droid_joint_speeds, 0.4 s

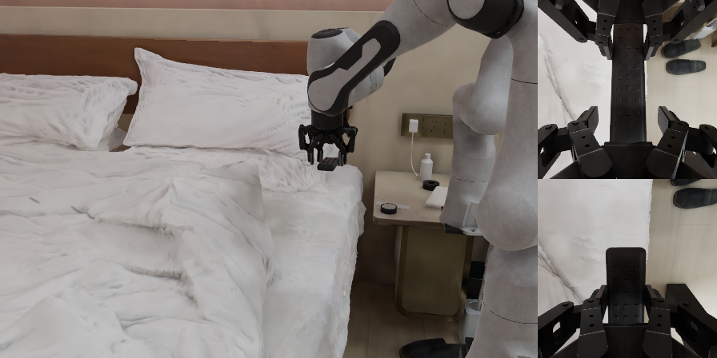R joints 10 -21 8 -153 19 134 48, 378 -186 266, 0 20 -98, -100 0 0, 39. L joints -33 2 -14 -127 -16 140 10, 378 -101 289, 0 -27 -96, -100 -1 1, 66. Camera 238 1247 734, 20 -92 -34, -98 -21 0

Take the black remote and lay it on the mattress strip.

[0.00, 0.00, 0.00, 0.00, 0.00, 0.00, 0.00, 1.00, -0.01, 0.03, 0.00, 0.01, 0.02, 0.01, -0.02, 0.69]
